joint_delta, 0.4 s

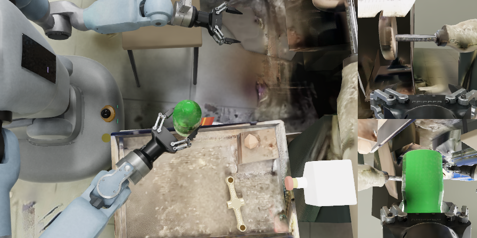R joints -114 -10 54 130 -108 -19 -8, 462 -119 723, 74 65 -18, -66 75 -1, 79. L joints 51 -82 -30 -97 -7 27 6, 663 208 570, 96 -14 -26, -14 -99 2, 104. Camera 421 -296 1656, 1 18 -98, 100 -5 0

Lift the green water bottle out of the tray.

R499498499501503500500460 L503503501491499506507500
